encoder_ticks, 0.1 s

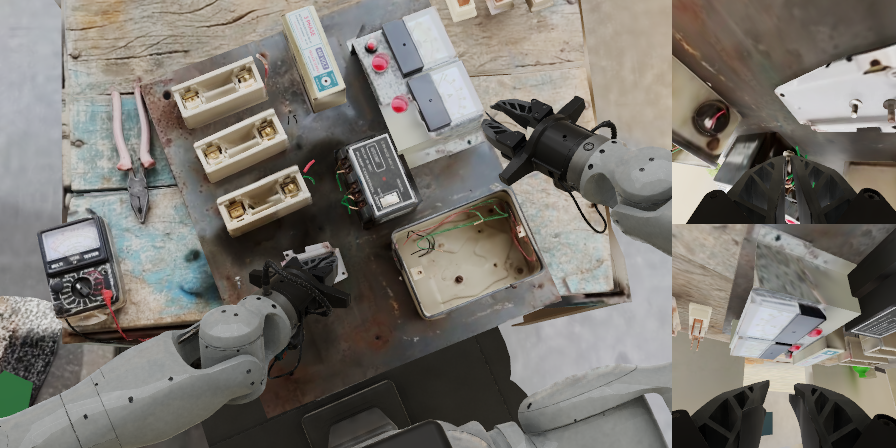R joints -91 24 43 -123 -90 18 -3, 389 -325 189, 74 35 -57, -40 92 4, 20. L joints 30 -42 15 -124 84 -10 -34, 300 -52 81, 35 -61 -71, 57 74 -35, 2. Camera 148 -3 1218, 17 -7 -98, -36 -93 0
1011,2318,2540,651,1024,2249,2013,20,2388,1566,2220,641,3003,1935,1656,2

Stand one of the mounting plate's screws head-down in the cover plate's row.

1011,2318,2540,651,1024,2249,2013,20,2403,1538,2300,626,3217,1960,1587,0
